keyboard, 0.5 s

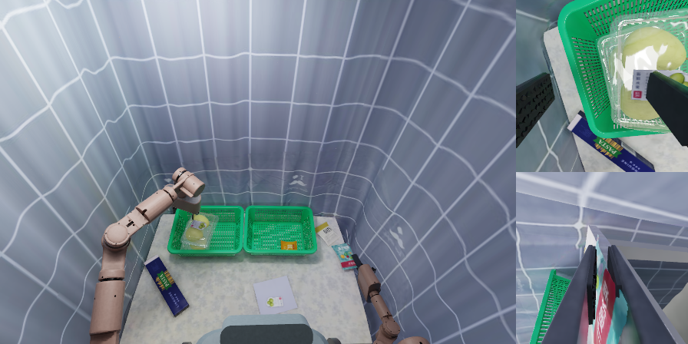R 494 1214 609, -14 19 97, 18 97 -17, 8. L -304 1020 716, -15 97 19, 95 19 -23, 82. Camera 1229, 2 72 69, 100 -3 0

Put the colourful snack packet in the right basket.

R> a1 r14 w2 x8
